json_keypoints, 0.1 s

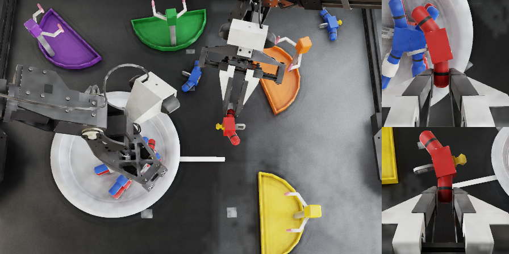R 76 -75 105, -86 20 -46, 24 97 -2, 14. L -26 96 103, -12 -14 -98, -64 -75 18, 14. Camera -160 2 802, 28 0 -96, 0 -100 0
{"right": {"points": [179.2, -99.8, 160.8, 71.6, -91.6, 105.5, 79.7, -59.0, 104.9]}, "left": {"points": [-12.0, 111.9, 221.1, -37.0, 83.0, 106.1, -15.7, 108.1, 100.0]}}

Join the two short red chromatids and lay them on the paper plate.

{"right": {"points": [186.2, -79.9, 130.8, 75.5, -68.1, 85.1, 80.0, -48.7, 83.5]}, "left": {"points": [11.0, 74.1, 224.9, -9.5, 49.4, 108.8, 0.1, 66.6, 105.2]}}
